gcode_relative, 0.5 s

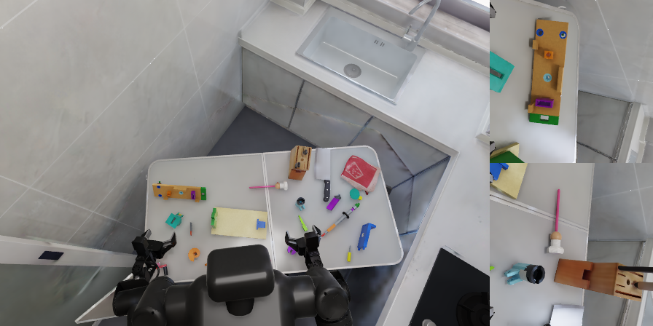R 226 -260 156, 83 10 -55, 13 -99 1, 107. L 259 317 161, 83 -25 -50, -20 -97 15, 107. Camera 76 -20 1373, 35 -2 -93, -8 -100 0

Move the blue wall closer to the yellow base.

T1 G91 G1 X-36.6 Y-61.7 Z-16.6 A0.0 B-3.9 C-7.2 S57.0
T2 G91 G1 X-10.3 Y-7.0 Z15.9 A-11.4 B0.8 C5.8 S71.2
